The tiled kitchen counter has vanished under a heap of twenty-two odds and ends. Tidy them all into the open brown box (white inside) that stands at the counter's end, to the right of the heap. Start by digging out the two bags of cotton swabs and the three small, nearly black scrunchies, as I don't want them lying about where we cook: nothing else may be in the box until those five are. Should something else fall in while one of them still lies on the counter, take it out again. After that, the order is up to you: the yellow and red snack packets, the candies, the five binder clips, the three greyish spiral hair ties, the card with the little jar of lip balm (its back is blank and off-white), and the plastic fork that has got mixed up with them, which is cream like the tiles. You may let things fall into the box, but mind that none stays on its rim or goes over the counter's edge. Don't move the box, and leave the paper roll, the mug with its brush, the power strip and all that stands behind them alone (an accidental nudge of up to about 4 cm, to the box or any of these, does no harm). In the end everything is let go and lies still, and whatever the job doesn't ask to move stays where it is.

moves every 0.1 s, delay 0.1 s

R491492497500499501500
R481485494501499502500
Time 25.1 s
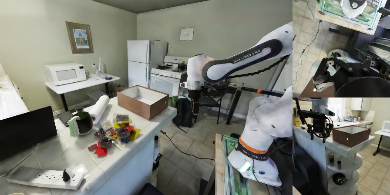C525 R576599398512599488472492404087e667493349

R471476491501498503500
R463470489502499503500
R460467488501499503500
R460467487501499502500
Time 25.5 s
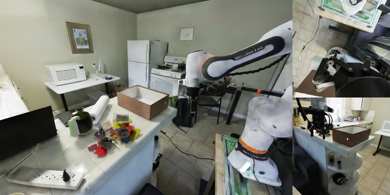C525 R569594396508599491475493403087e667493350

R460468487500499501500
R460469486500499501500
R459471486500499502500
R458473486500499502500
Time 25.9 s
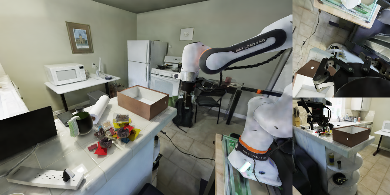C525 R558585393504600493478494403087e663491351

R457475485501498502500
R456476485501498502500
R454478485500498502500
R453479485500499503500
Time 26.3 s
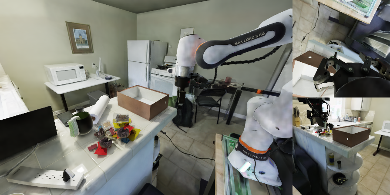C525 R546579390500600496481496402087e658490353

R451482485500499503500
R450484486501499504500
R447486485501498504500
R446488485501498505500
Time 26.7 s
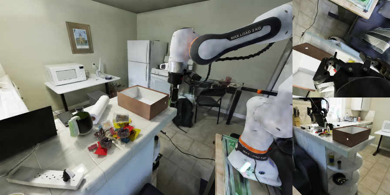C525 R534574386497600497484497401087e651489355

R445490486501498505500
R445492486501499505500
R445494487501499505500
R445495487501498505500
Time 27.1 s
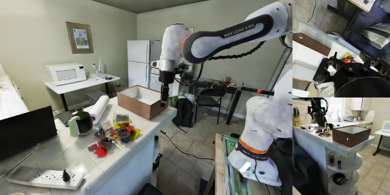C525 R521571381492600498487497401087e643488357

R445496488502498505500
R445496488502498505500
R444496488502498505500
R444496488502499504500
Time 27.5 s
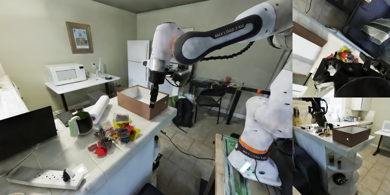C525 R507570377487599498491497400087e634489360

R444496489502499504500
R445496489502499504500
R457497493502499503500
R461497494502500503500
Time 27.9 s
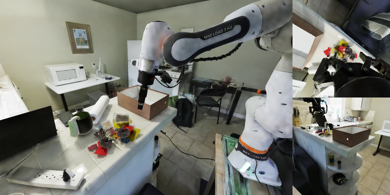C525 R494570373484599499493498400087e624490362

R465496495502500503500
R467496495502500503500
R470496495501500503500
R477497497
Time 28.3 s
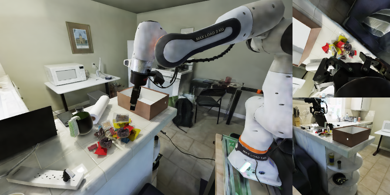C525 R486570371482598500494499400087e618492363

R480497498
R482497498
R482496498502500502500
R482497497
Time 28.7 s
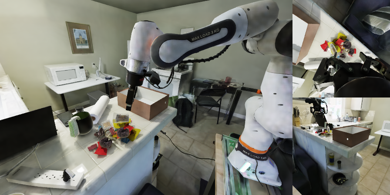C525 R482570370481598500495499400087e614493364

R482497497
R482497498
R485497499
R488497500
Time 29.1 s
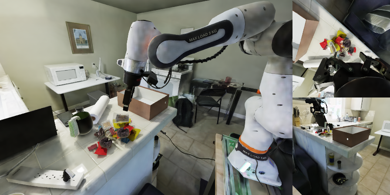C525 R478569369480598500495499400087e612494364

R491498500
R493497500
R495497500
R495497501
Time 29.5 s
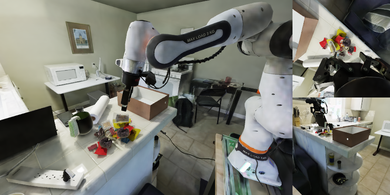C525 R477569369480598500495499400087e611495364

R496498500
R498499500
hold
hold
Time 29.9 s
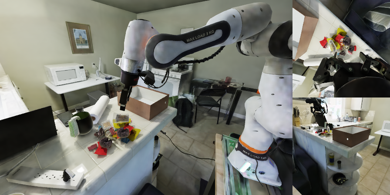C525 R476569369479598501495500400087e610495364

hold
R502500500
R502500500
hold
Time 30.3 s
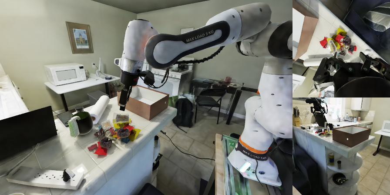C525 R476569369479598501495500400087e610495364

hold
hold
R492506495500494498495
R484513489500488496495
R475520484500481494500
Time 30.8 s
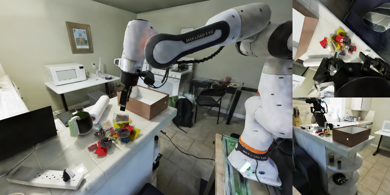C525 R476569369481598501496500400084e608496365

R469524483500477492500
R465525483501475491500
R464524484501474491500
R470516489500481494500
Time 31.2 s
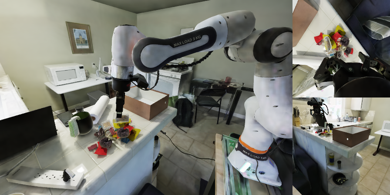C525 R470576363489599499516501401082e598502366

R472514490500482495500
R475511491501483495500
R477510490501484496500
R479508490501486497500
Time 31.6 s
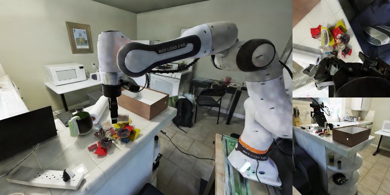C525 R464581361496600499532501405082e587510366

R481508491500488498500
R484507493500490498500
R485506495500491499500
R486505495500492499500
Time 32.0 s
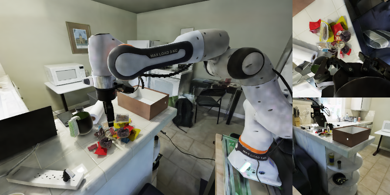C525 R460583358500600500541501409082e581517365

R487505494500492499500
R487505494500492499500
R489504494500493499500
R491502496499494500500
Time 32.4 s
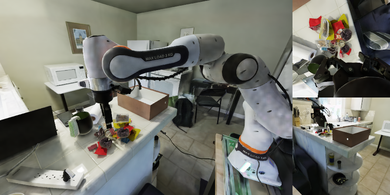C525 R458585357502600501545500411082e577521364

R493501497499495501500
R494500498499496501500
R496499498499497501500
R497499498500497501500
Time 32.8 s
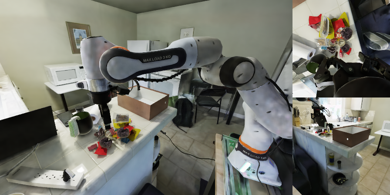C525 R456585357502600501546500411082e575524364

R498500498
R498501498
R499501499
hold
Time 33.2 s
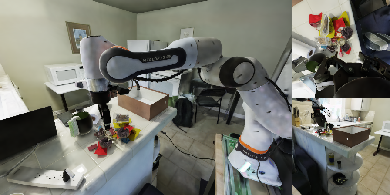C525 R456585356501600501548500412082e575524364

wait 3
R496511499
R494522498500499500500
R491534496
R488542495500498501500
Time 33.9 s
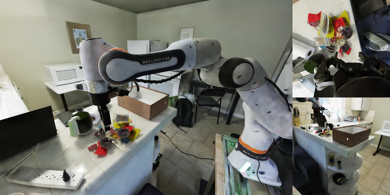C525 R455588356502600501549500413082e574525364

R489546495
R492547496
R496545498
R499543500501499501500
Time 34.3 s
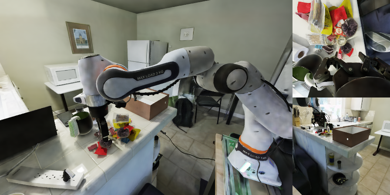C525 R452601354502600500550499414082e571530364

R501538501
R502533502
R502525502
R503519502
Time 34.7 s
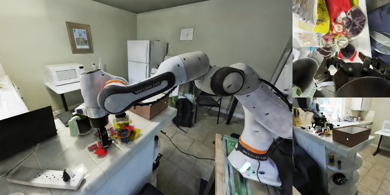C525 R451613354502600500551499414082e570533364

R503512502500500501460
R503507502500500501460
R503504502500500501460
R503503502500500501460
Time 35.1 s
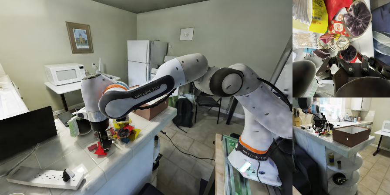C525 R451617354502600500551499414064e570533364

R503502502500500501460
R503502502500500501460
R503502502500500501460
R503502502500500501460
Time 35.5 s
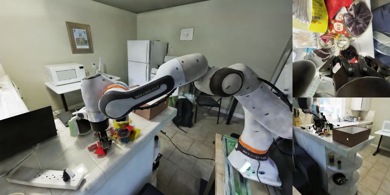C525 R451617354502600500551499414046e570533364

R504502502500500500460
R504502502
R502496497
R500491492
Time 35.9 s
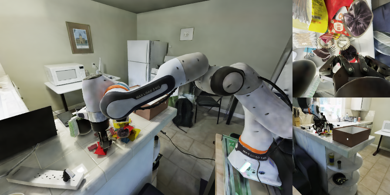C525 R451617354500600500552500414046e570532364

R499475491
R499458490
R500439492500501500490
R501426495
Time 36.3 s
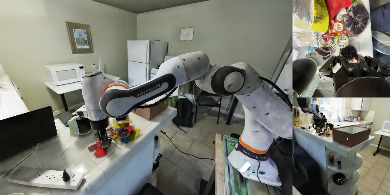C525 R451613353500600501552501414046e571531364

R504422500500501500490
R506423504499501500490
R507436505
R508449506
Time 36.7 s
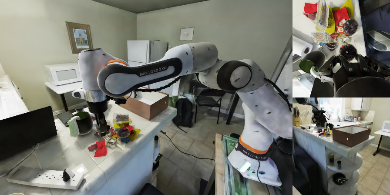C525 R451592355497600502551504414046e573527363

R506468503
R504482500
R503491497498500498490
R503494495498500498490
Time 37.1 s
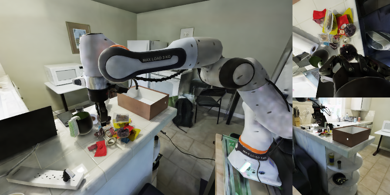C525 R452583357496600503551504414046e575525363

R503494495498500498490
R503494495498500498490
R501494495
R499493496
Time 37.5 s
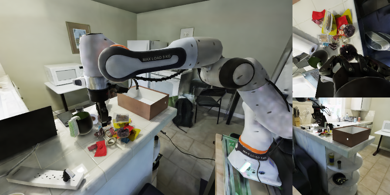C525 R453583357498600502551503414046e575525363

R497495497
R496498498
R496501499
R497502499
